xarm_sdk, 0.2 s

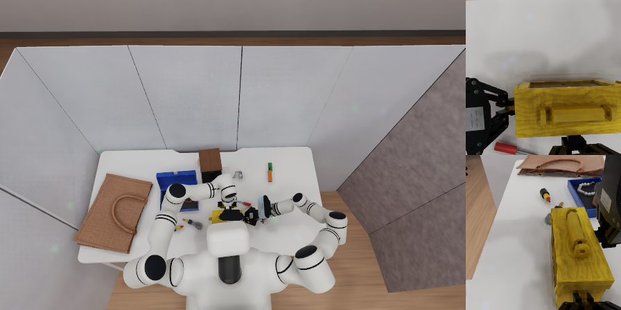R 286 -78 46, 2 72 -70, 100 -2 0, 8. L 335 2 78, 10 0 -99, 1 100 0, 16. Camera -106 12 1395, 49 -3 -87, -3 -100 2
right.set_servo_cartesian([286.0, -77.6, 46.0, 179.9, -45.9, 88.9])
right.set_gripper_position(107)
left.set_servo_cartesian([334.9, 2.4, 77.7, -179.9, 5.8, 179.2])
left.set_gripper_position(217)

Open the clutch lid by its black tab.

right.set_servo_cartesian([286.2, -78.9, 46.2, 179.8, -45.9, 88.9])
right.set_gripper_position(0)
left.set_servo_cartesian([335.2, 1.6, 77.7, -179.9, 5.7, 179.1])
left.set_gripper_position(0)
